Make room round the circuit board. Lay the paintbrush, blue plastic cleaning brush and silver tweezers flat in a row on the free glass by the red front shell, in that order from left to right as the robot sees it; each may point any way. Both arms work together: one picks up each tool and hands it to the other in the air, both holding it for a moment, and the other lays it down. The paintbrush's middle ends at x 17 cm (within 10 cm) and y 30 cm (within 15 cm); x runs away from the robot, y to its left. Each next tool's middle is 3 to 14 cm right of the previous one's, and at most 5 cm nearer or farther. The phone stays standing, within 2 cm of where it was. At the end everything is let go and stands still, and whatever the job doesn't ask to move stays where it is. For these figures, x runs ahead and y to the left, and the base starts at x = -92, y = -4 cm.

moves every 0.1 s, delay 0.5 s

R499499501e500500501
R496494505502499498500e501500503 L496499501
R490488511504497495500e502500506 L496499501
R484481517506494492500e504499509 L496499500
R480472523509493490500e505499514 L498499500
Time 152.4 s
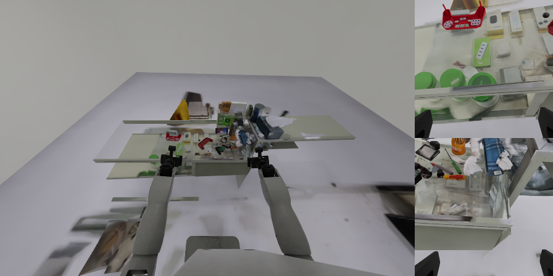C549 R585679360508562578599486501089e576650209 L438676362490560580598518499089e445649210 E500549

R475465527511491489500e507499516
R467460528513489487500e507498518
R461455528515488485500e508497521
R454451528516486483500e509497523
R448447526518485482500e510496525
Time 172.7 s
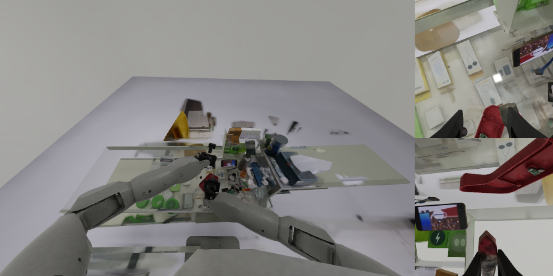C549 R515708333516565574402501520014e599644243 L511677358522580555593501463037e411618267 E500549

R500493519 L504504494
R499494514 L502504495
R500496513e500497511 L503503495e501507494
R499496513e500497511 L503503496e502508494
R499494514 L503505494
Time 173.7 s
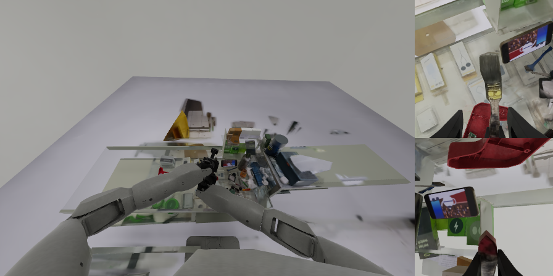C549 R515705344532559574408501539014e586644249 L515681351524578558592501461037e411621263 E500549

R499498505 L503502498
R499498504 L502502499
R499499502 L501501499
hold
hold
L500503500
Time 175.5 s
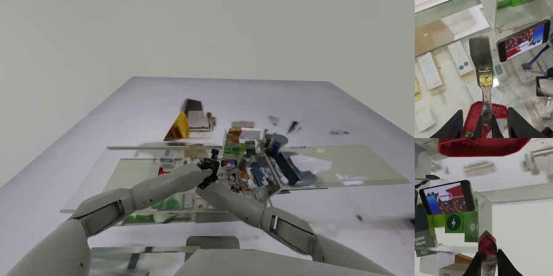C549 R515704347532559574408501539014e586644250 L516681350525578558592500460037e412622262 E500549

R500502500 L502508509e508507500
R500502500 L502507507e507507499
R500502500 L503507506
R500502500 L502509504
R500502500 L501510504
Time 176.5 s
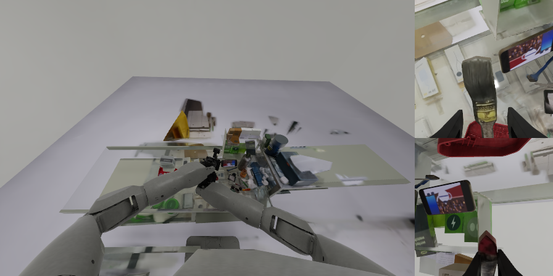C549 R515704347532559574408501539014e586644250 L519691359525578558592500460037e420625265 E500549

R500502500 L500502501501500500463
R500502500 L500502500501500500477
R500502500 L500502500500500500480
R499502500 L500502500500500500480
R499502500 L500502500500500500480
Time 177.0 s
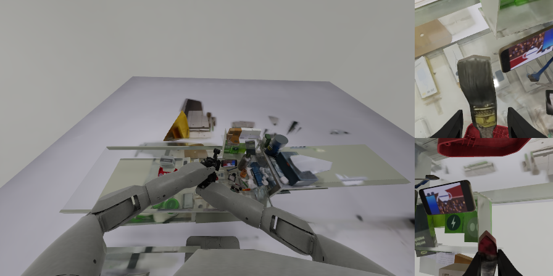C549 R515704347532559574408501539014e586644250 L520693359525578557592500460030e421625266 E500549

L500502500
R500502500 L500502500
L500502500
R500502500 L500502500
R500502500 L500502500
R500502500 L500502499
L500502500
R500502500
hold
L500502500
L500502500
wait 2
R500502500500500500520
R500502500500500500520
R500502500500500500518
hold
R501502499
R501502500
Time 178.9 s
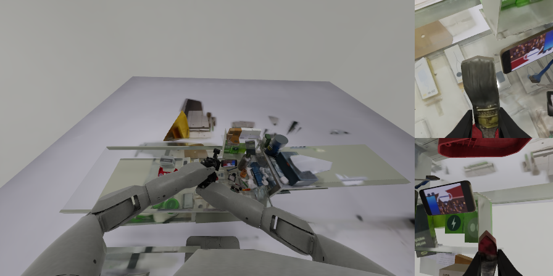C549 R515704347532559574408501539015e586644250 L519693360525578558592500461021e421625265 E500549

hold
R498501494
R496500489
R492498481 L488502503
R490499475 L476503507
R501503483496505502500 L465506510498498501490
R514506496494510503500 L455509512497495503490
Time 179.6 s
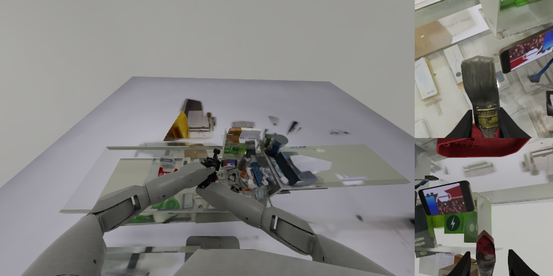C549 R515704348532559574408500539033e586644250 L520693359525578558592500460021e420625265 E500549

R519504506494511503500 L460507512497495502490
R521503512494512503500 L464508510494492503490
R522507512493514505500 L463511508490489504490e501505496
R516506510495511503500 L472509507492491503490e503506497
R516506510495510504500 L477511504492492501490
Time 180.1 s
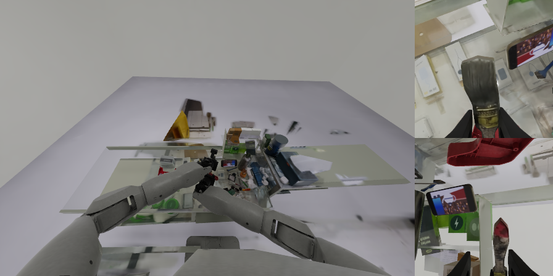C549 R513702340533562571409500542033e585645247 L513695360525579556592499461021e418624265 E500549

R518507510494512505500 L473518500489490502490
R517505510495511504500e491503500 L476515501491491502490
R518507510495511504500e490502501 L473513505492491501490
R517509510494513506500 L471516504490490501490
R513510505495510504500 L476513504492491501490
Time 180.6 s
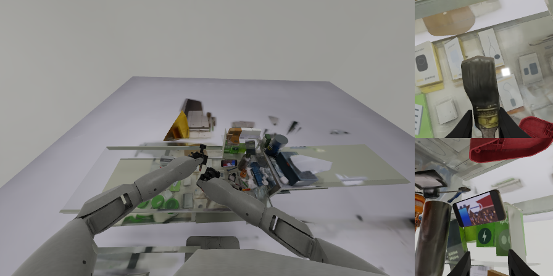C549 R523704346542570557420500559033e583644249 L495696367512585551597501475021e415623264 E500549

R516509509496510504500 L475515504491491501490
R519509511495513507500 L474517503489490500490e503495512
R517506511496511505500 L478514504492491500490e501492514
R517505513497511505500 L475512507493491500490
R518510512496513507500 L471513510491489500490
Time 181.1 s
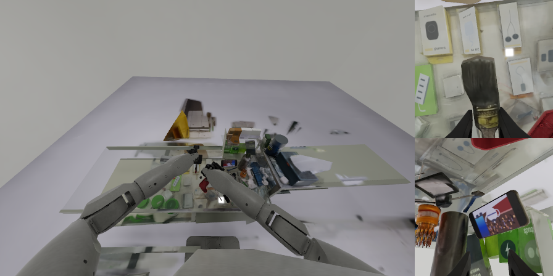C549 R532705351546579541433500574033e580644251 L481703368503593537600500491021e417623265 E500549

R515509510497511505500 L473514506492491500490
R515509511497510505500 L477518503492491499490e506493515
R516512512497512507500 L478521503490489498490e510492519
R513510511498510506500 L478514507492491500490
R509509507499508504500 L478514511495493500490
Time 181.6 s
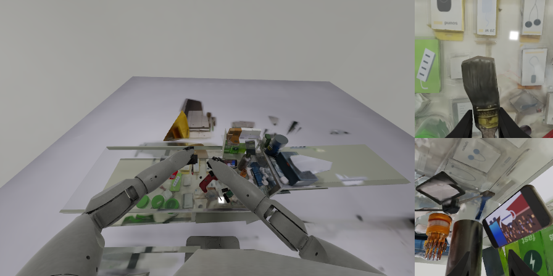C549 R540708356544586526448500585033e578642255 L472711368499598521600499507021e419622269 E500549

R505511503499507504500 L484519506496495498490
R503511502498506504500 L484524502495495498490e515497514
R502508501499504502500 L490515501497497499490e508494512
R501503502 L492513502
R500502501 L496510506
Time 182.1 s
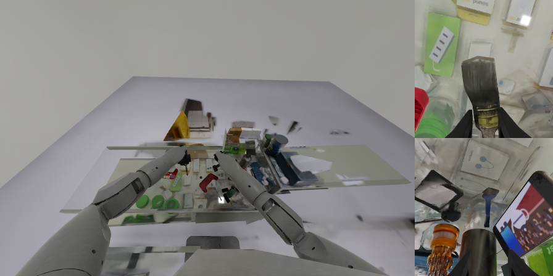C549 R548712361539591515464500593033e575640259 L458719369497600505597501523021e423620275 E500549

R500503500 L496511505
R500503500 L498511501
R500502500 L498510500
R500502500 L498508500
R500502500 L499508500e505497507
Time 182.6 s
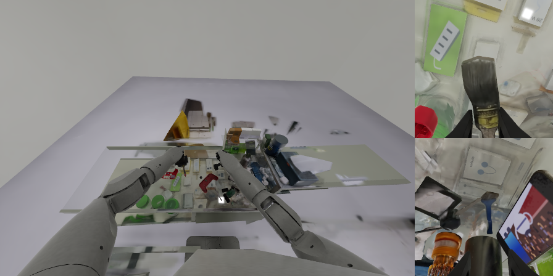C549 R549715362536593511470501595033e573640260 L452728369500600500596500528021e429618279 E500549

R500502500 L499508501e505497507
R500502500 L499503505
R500502500 L499502505
R500502500 L500504502
R500502500 L499504501500500500520
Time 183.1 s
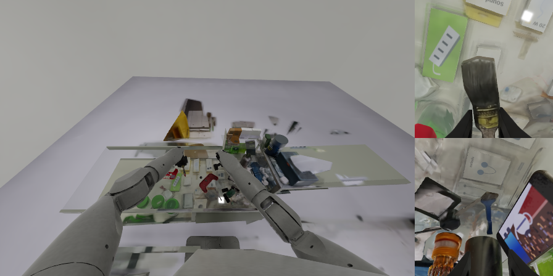C549 R549715362536593511471500596033e573640260 L451732370500600500596500528021e433619281 E500549

R500502500 L499503501500500500520
L500502500500500500518
hold
hold
L499502500
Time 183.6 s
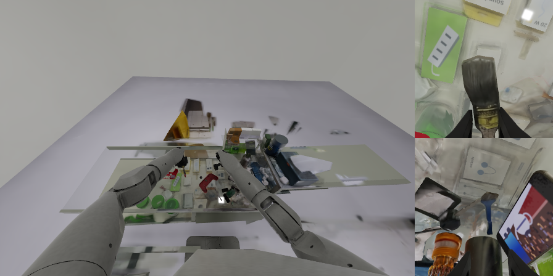C549 R549715362536593511471500596033e573640260 L451734370500600500596500528021e435618282 E500549

R501502500 L499502500
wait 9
L500502500
hold
hold
hold
R503507502 L500497500
R506513503500499500500 L500492500
R510522503499498500500 L502485500
R511527504 L497481501
R510528503 L495473499502502501500
R506525503499499500500 L497467497504505502500
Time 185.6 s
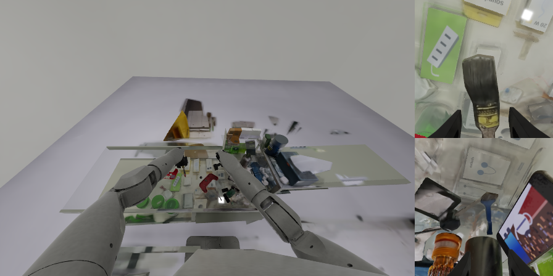C549 R549715362536593511471500596033e573639261 L452734370500600500596500528039e434618282 E500549

R502520502 L499469497505506500500
R500514501 L498472496505506501500
R499510501 L497475495504506501500
R499509501 L500478495504506501500e473484496
R499508501 L499482496504505501500e478484499
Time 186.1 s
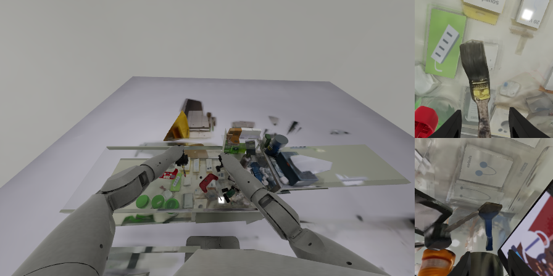C549 R554726364536593512469500595033e572638263 L453724370499600501597501525039e425615280 E500549

R498506501 L499484500503504500500
R498504501 L499485503503502500500
R498503501 L499490500502502500500
R499504500 L501493498502502500500
R499504500 L500494498502502501500e491491501
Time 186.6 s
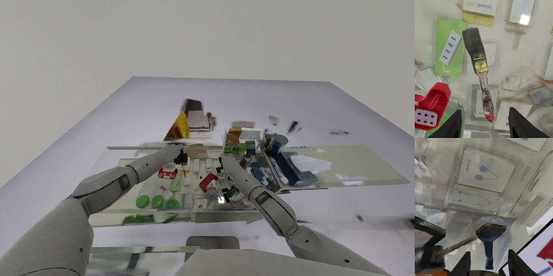C549 R555732364536593511468501595033e569637265 L454712367498600508599501514039e411610276 E500549

R499504500 L499493498502502501500e491489503
R498504500 L499490501
R498503501 L500490503502501499500
R498503501 L500495502
R498503501
